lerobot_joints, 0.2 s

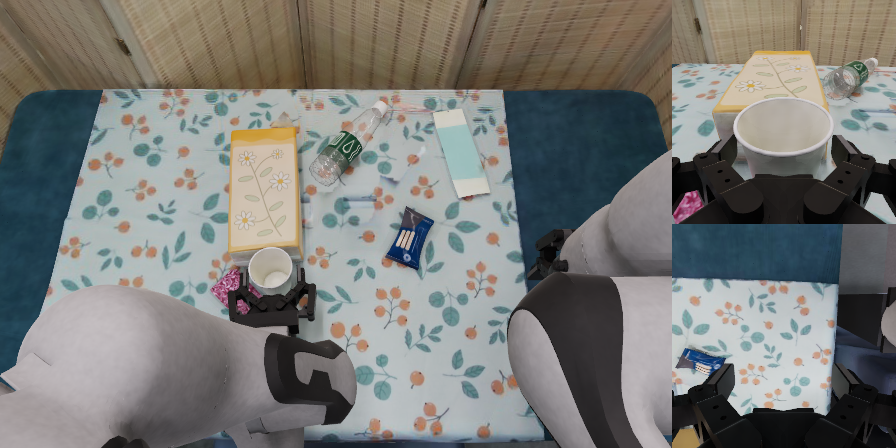R joints 1 -40 -1 -153 -1 113 46, 330 -253 302, -2 0 -100, -100 1 2, 85. L joints -13 20 -17 -157 143 109 143, 460 108 70, 94 9 -32, 8 -100 -2, 85. Camera 201 -12 870, 40 1 -92, -1 -100 -1
{"right_j1.pos": 0.7, "right_j2.pos": -39.9, "right_j3.pos": -1.0, "right_j4.pos": -153.4, "right_j5.pos": -0.7, "right_j6.pos": 112.7, "right_j7.pos": 45.8, "right_grip.pos": 100, "left_j1.pos": -13.2, "left_j2.pos": 19.9, "left_j3.pos": -16.7, "left_j4.pos": -157.1, "left_j5.pos": 143.5, "left_j6.pos": 108.7, "left_j7.pos": 143.3, "left_grip.pos": 100}

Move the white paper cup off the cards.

{"right_j1.pos": 0.7, "right_j2.pos": -39.9, "right_j3.pos": -1.0, "right_j4.pos": -153.4, "right_j5.pos": -0.7, "right_j6.pos": 112.7, "right_j7.pos": 45.8, "right_grip.pos": 100, "left_j1.pos": -12.8, "left_j2.pos": 20.4, "left_j3.pos": -16.7, "left_j4.pos": -156.6, "left_j5.pos": 143.7, "left_j6.pos": 109.7, "left_j7.pos": 142.5, "left_grip.pos": 79}
